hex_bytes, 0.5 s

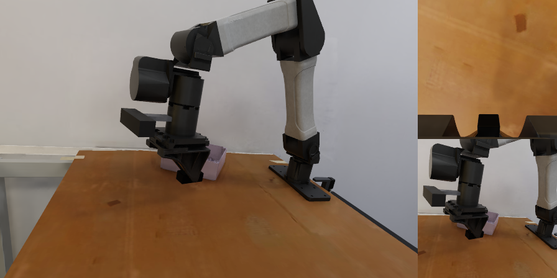R -4 211 458, -3 100 -2, -59 0 81, 22. Camera 271, 4 28 96, 99 -14 0

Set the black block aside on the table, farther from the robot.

A34AD07F180B7FF9A0FFF
